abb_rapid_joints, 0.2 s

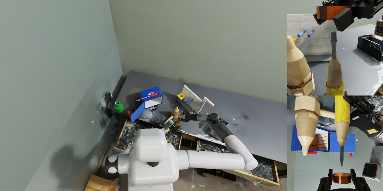R joints 82 98 -101 -105 -118 3 -53, 369 -271 215, 38 81 -45, -90 43 0, 39. L joints -15 1 63 -80 -14 14 0, 366 -269 48, 47 -82 -31, -87 -50 0, 35. Camera -161 42 1340, 56 -2 -83, -6 -100 -2
T_ROB_R: MoveAbsJ [82.1,98.4,-101.3,-104.7,-117.7,2.6,-53.1], vmax, fine, tool0;
T_ROB_R: g_MoveTo 39.3;
T_ROB_L: MoveAbsJ [-15.3,1.0,62.7,-79.8,-14.0,13.5,-0.1], vmax, fine, tool0;
T_ROB_L: g_MoveTo 35.4;

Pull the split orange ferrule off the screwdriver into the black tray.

T_ROB_R: MoveAbsJ [82.1,98.6,-101.3,-104.8,-117.7,2.3,-53.1], vmax, fine, tool0;
T_ROB_R: g_MoveTo 0.0;
T_ROB_L: g_MoveTo 0.0;
